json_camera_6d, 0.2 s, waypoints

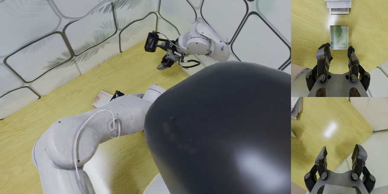R 65 -154 1071, -49 17 86, 25 -91 33, 83. L -27 79 1014, -21 22 95, 49 -82 30, 51. Camera 1049, 0 -35 -94
{"right": {"position": [0.065, -0.154, 1.071], "rotation": [-0.834, -0.379, -0.400, 0.255, -0.909, 0.330], "gripper": 0.083}, "left": {"position": [-0.027, 0.079, 1.014], "rotation": [-0.845, -0.531, -0.062, 0.492, -0.818, 0.298], "gripper": 0.051}}

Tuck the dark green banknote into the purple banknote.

{"right": {"position": [0.065, -0.154, 1.071], "rotation": [-0.835, -0.380, -0.399, 0.255, -0.909, 0.331], "gripper": 0.084}, "left": {"position": [-0.033, 0.078, 1.019], "rotation": [-0.844, -0.532, -0.065, 0.492, -0.817, 0.300], "gripper": 0.046}}
